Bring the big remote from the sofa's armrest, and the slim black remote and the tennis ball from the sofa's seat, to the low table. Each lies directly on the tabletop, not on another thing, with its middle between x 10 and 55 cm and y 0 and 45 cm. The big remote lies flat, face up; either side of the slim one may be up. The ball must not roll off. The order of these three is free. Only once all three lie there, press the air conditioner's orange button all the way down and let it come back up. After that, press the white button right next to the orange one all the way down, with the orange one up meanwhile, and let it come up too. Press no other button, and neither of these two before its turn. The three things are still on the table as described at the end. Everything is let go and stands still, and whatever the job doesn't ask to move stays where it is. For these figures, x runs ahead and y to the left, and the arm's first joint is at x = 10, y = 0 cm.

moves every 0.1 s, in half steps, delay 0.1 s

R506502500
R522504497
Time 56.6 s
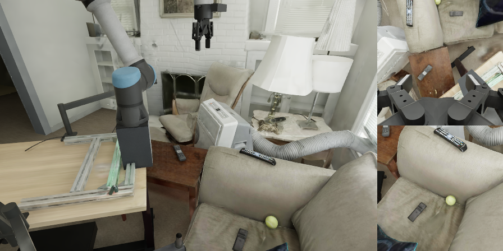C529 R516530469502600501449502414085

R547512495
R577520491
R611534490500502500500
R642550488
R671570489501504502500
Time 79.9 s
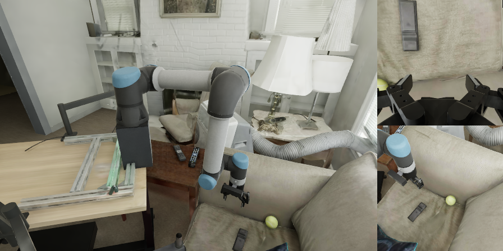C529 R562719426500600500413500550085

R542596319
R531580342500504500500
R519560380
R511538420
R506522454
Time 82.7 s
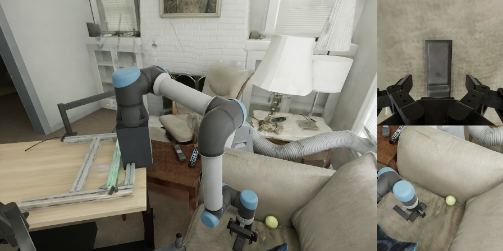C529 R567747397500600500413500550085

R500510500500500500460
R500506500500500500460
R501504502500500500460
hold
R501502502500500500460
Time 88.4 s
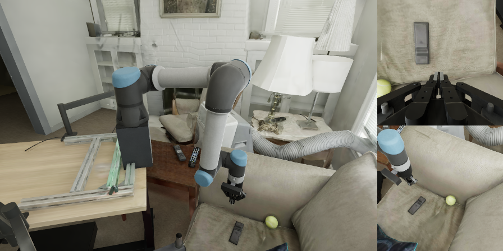C529 R558711425500600500412500548001

R509518489498500501540
R511528484496500501540
R512534479496500501540
R513538477496500501540
R513540477497500503540
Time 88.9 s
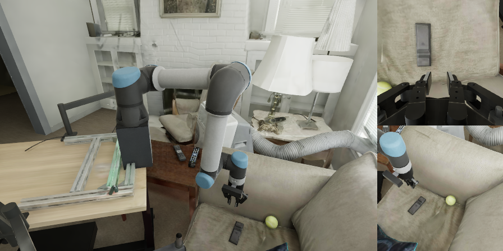C529 R559714423500600499412500548034

R512536479497500503540
R512536479497500503540
R512538479497500503538
R511538477496500501525
R511540477496502501510
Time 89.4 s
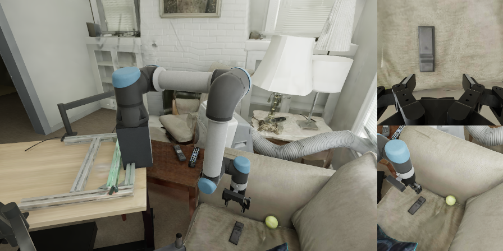C529 R561719420499600497412500548078

R511540477
R511538477497502503500
R512536479
R509528484
R508524485
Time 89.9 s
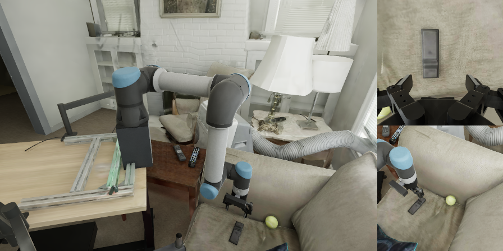C529 R563726416498600496413500549085

R506524487496500501500
R506522487
R506522487
R506522487
R507520489
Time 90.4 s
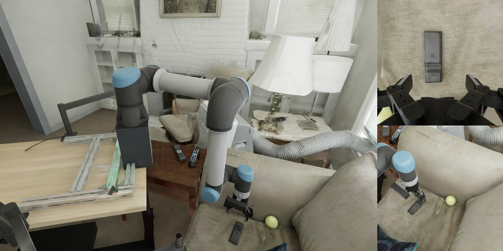C529 R564729414497600494413500549085

R505518490
R505516490499500503500
R504514492
R504514492
R504512492
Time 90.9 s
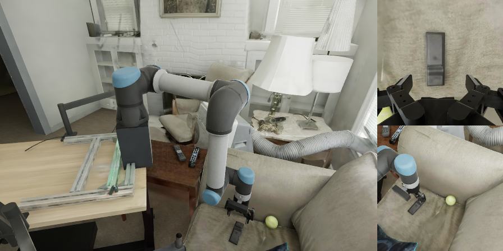C529 R565731413497600494413500549085

R503512495
R503510495
R503508495
R503508495
R503508495
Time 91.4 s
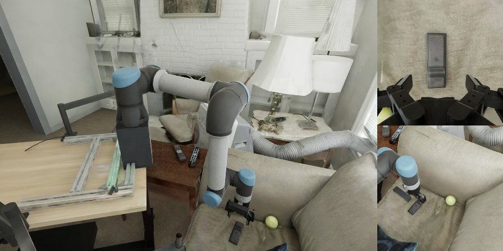C529 R565733412496600494413500549085

R503508495498500501500
R503508495
R501508496
R501508496
R501508497
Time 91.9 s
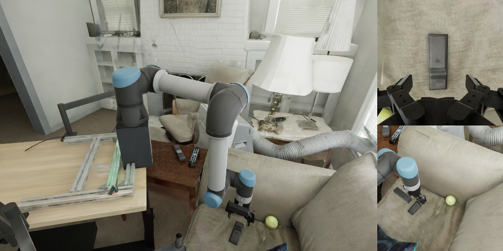C529 R565734411496600493413500549085

R501508497
R503508497
R501506497
R501504497
hold
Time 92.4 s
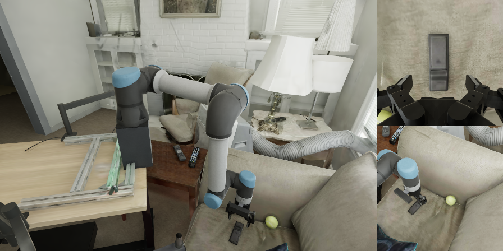C529 R566735411496600493413500549085

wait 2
R499512498
R499522498502502499500
R499530496
R497534497504502499500
R497534499
R497532499
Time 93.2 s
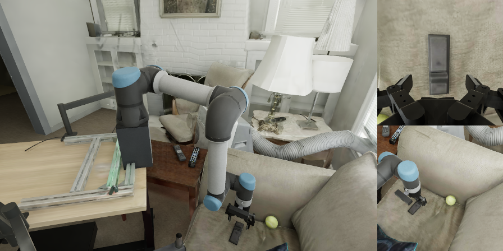C529 R565739410496600494413500550085

R500530500
R500526500504500499500
R500524500
R500522500
R500520500
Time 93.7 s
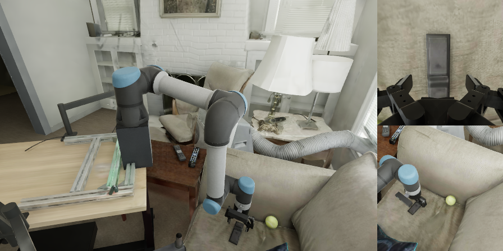C529 R565742410497600495413500550085

R500514500
R500514500
R501512502
R501512502
R501512502
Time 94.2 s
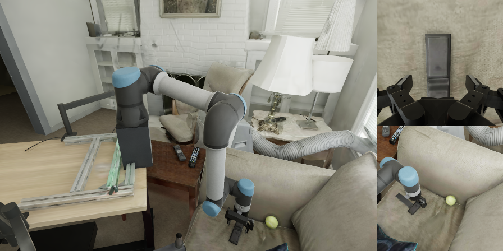C529 R565745410497600495413500550085

R501512502
R501510502
R501510502
R501508502
R500508500
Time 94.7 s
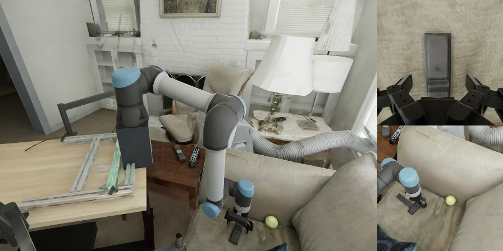C529 R565747410497600495413500550085

R500508500
R500508500
R501508502
R501508502
R501508502
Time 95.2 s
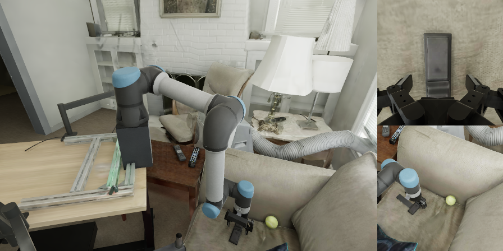C529 R565748410497600495413500550085

R501506502
R501506502
R501506502
R503504501
hold
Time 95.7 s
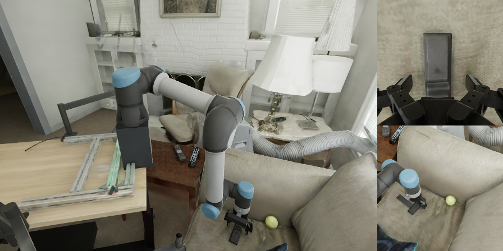C529 R565749410497600495413500550085

hold
R501500502502500499460
R501500502502500499460
R501500502502500499460
hold
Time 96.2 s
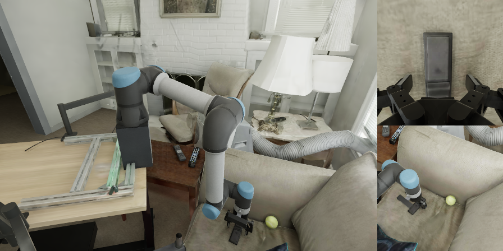C529 R565749410497600496413499550079

R500500500500500500460
R500500500500500500460
R500500500500500500460
R500500500500500500460
R498494501500500500460
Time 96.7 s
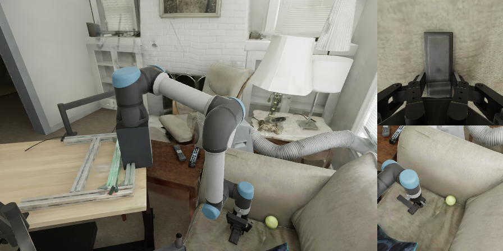C529 R565749410497600496413499550042

R498494501500500500460
R498494501500500500460
R500494500
R501494497
R503494497
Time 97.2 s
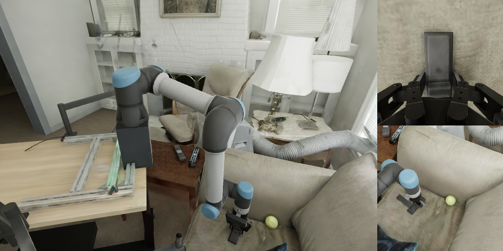C529 R564749411497600496413499550042

R505494496
R505496496
R505496496
R504498499
hold
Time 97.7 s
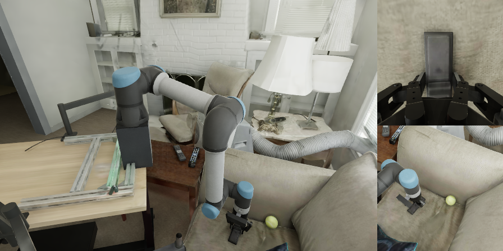C529 R565748410497600496413499550042

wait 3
R500490500
R500478500
R500466500
R498458501
R498454501
R498458501
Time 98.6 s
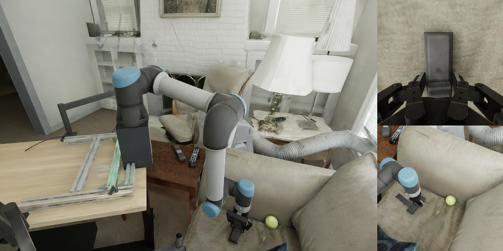C529 R565744410497600496413499550042

R498468501
R498480501
R498488501
R498494501
hold
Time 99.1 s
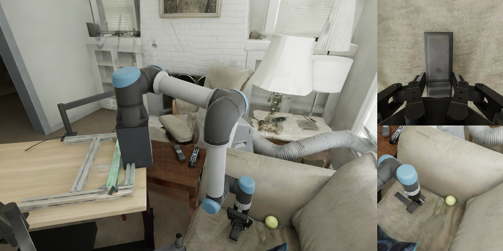C529 R565740410497600496413499550042

hold
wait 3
R499496504
R496480514
R491456530500498500490
R485426549499496498490
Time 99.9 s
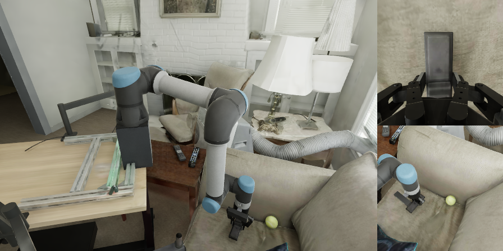C529 R565739411497600496413499550042

R476394572499494498490
R461364591499492498490
R446338609500492500490
R428314625500490500490
R409296636500490500490
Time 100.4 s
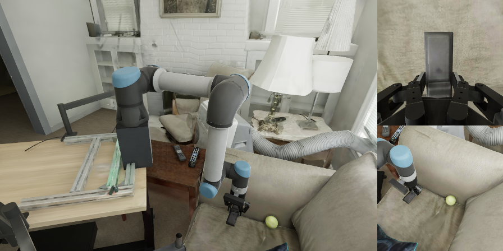C529 R560723422498600496412500547042

R425340608500492500490
R409330613502492499490
R394324616502492499490
R372306628502490499490
R393346602502492499490
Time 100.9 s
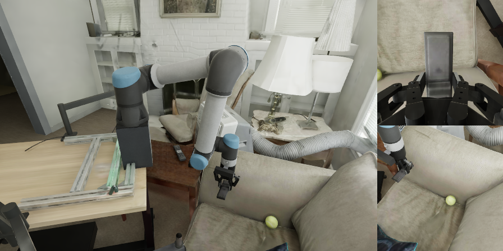C529 R546693441498600496409500543042

R381342604500492500490
R371342600500492500490
R359338600500492500490
R354342598502492499490
R360358585502492499490
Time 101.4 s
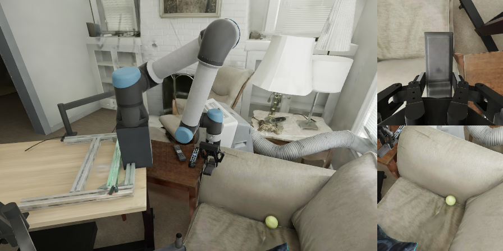C529 R526668457498600496408500539042

R380382570502494499490
R410414552
R439446533
R465470520
R483484512
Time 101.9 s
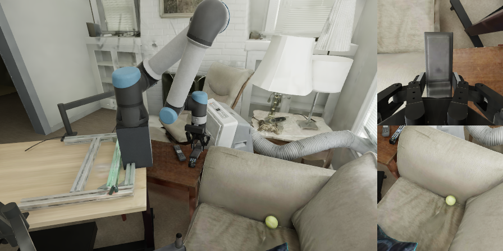C529 R512654465499600496407500536042

R492494507
R496498506
R497500503
hold
hold
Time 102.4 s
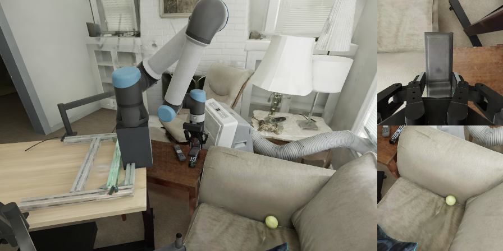C529 R511653466499600497407500536042

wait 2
R502504506
R505510520
R508522544
R512538574500498500490
R512554606
R507570639
R496586670500496500490
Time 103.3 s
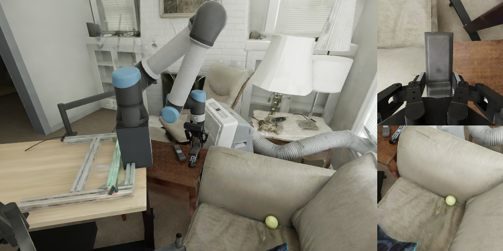C529 R512656474499600497407500536042

R479598699
R457610722
R458588677
R434594685500496500490
R406602692
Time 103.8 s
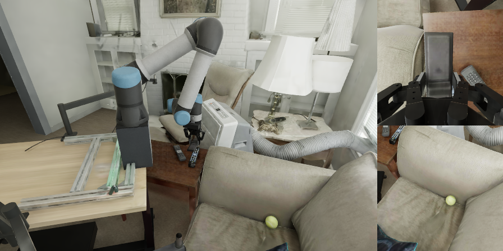C529 R509670502499600497406500534042

R374614709
R391592665
R366598666500496500490
R342602659
R315612658
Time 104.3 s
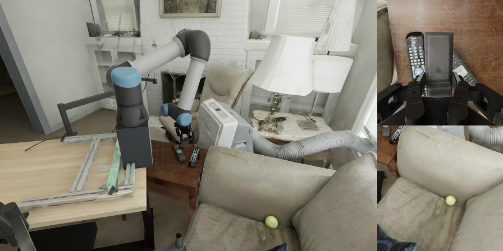C529 R491686532499600497405500532042

R346590619
R336590608
R330586591498498501490
R324586580
R331582568
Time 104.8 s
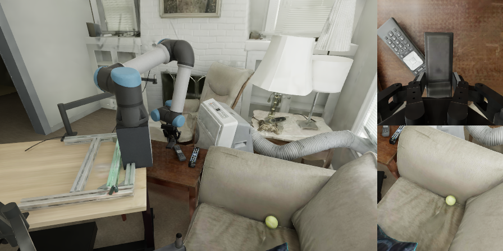C529 R468699549499600497405500532042

R352570550498498501490
R387554534
R426536519
R457522510
R479512505
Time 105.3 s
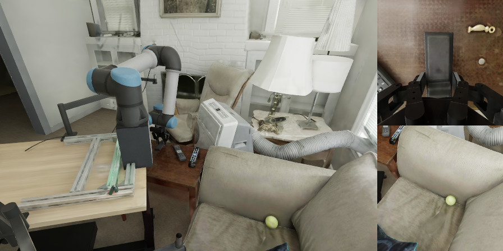C529 R448708556499600496405500531042

R491508503
R496504501
hold
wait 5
R500512500
R500522500
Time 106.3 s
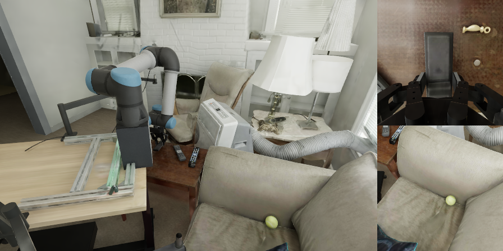C529 R446709556499600496405500531042

R500530500
R500528500
R500524500
R501518502
R501516502
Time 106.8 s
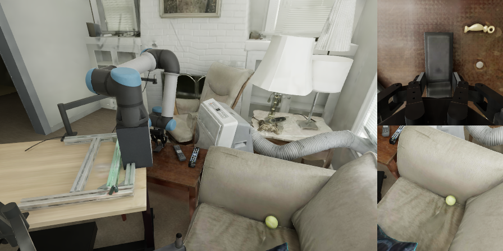C529 R446713556499600496405500531042

R501514502
R501510502502500499522
R501506502502500499522
R501502502502500499522
R501500502502500499522
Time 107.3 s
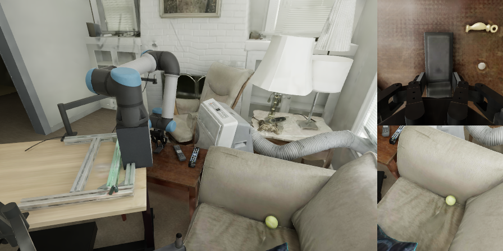C529 R446715556499600496405500531042

R501500502500500500522
R501500502500500500507
hold
hold
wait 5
R500486500500500500521
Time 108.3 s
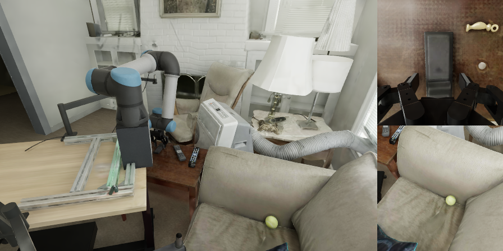C529 R446715556499600496405500531064

R500474500500500500521
R500464500500500500521
R500456500500500500521
R500452500502500499511
R500452500
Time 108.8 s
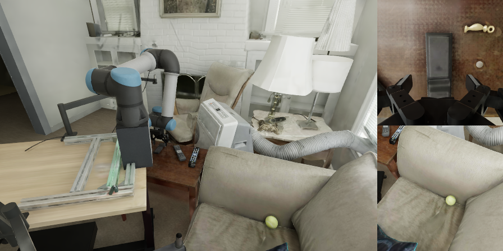C529 R446711556499600496405500531085

R501464502
R503474501
R503484501
R503490501
R503494501
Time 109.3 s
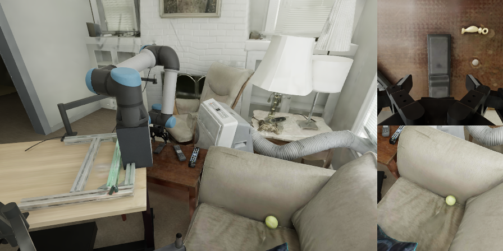C529 R446707556499600496405500531085

R503494501
R501496502
hold
hold
hold
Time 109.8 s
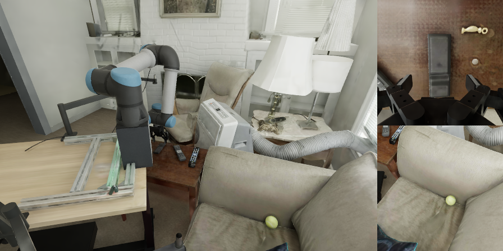C529 R446706556499600497405500531085

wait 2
R506498498
R522494497501500502500
R546486491
R577476485504500505500
R607464474506500506500
R637452462511500507500
R663442445513500506500
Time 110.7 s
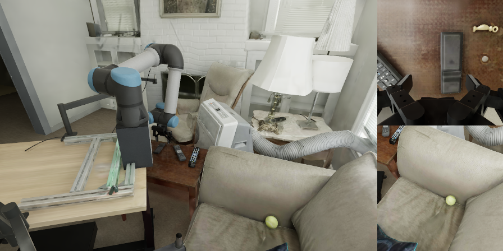C529 R454704555498600498405498531085

R684432427516500503500
R698424406518500502500
R706418384519500500500
R707412363520500497500
R656432388516500497500
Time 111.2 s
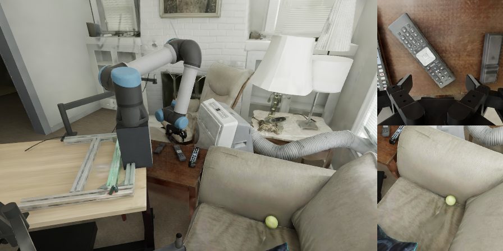C529 R482693544495600506405494530085

R651430373517502494500
R646426358516502490500
R649418334516502486500
R645410312518502483500
R635408298516502480500
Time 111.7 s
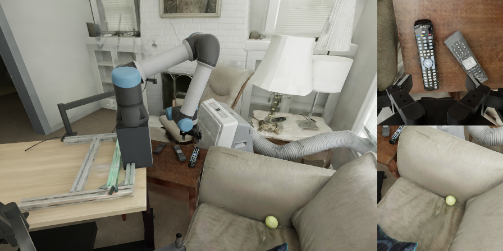C529 R509680520500599516405495530085

R616408292514500478500
R597410294511500475500
R577416303507502477500
R559422318504502475500
R542432338501502478500
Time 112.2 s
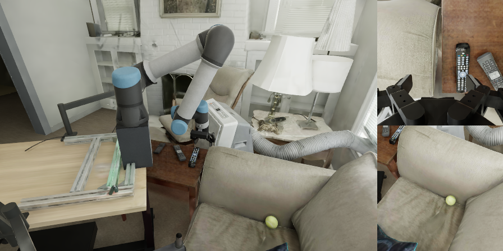C529 R524668493510597522405503531085

R529442361500502481500
R519454388499502485500
R510466418499500490500
R505478447499500492500
R503488472
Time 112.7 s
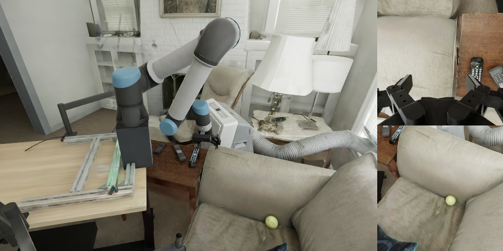C529 R529660472520595523406512532085

R501494485
R500498494
hold
hold
hold
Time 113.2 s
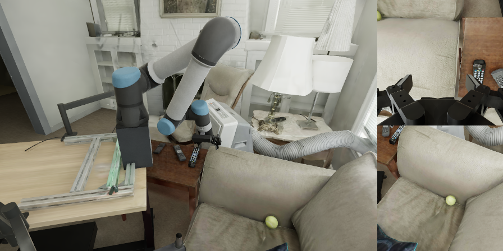C529 R529659471521595522406514532085

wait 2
R502506499
R515516493
R535534484
R558556472
R581578460502500499500
R605600448
